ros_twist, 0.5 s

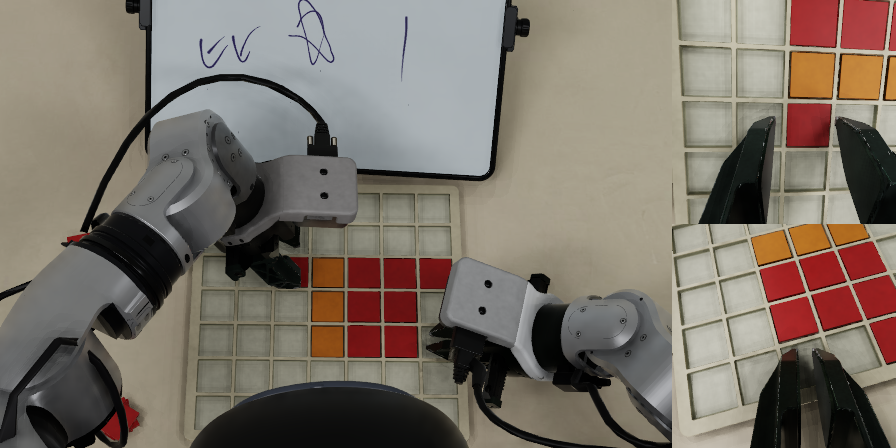R 253 -101 14, 22 68 -69, 95 -30 1, 8. L 322 14 22, -11 -38 -92, -99 2 11, 33. Camera -4 7 864, 39 -3 -92, -4 -100 2

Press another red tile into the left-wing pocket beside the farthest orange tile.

right_twist: {linear: {x: 0.000, y: 0.000, z: 0.000}, angular: {x: 0.00, y: 0.00, z: 0.00}}
right_gripper: {position: 0.008}
left_twist: {linear: {x: 0.001, y: 0.001, z: 0.016}, angular: {x: 0.00, y: 0.01, z: 0.00}}
left_gripper: {position: 0.033}
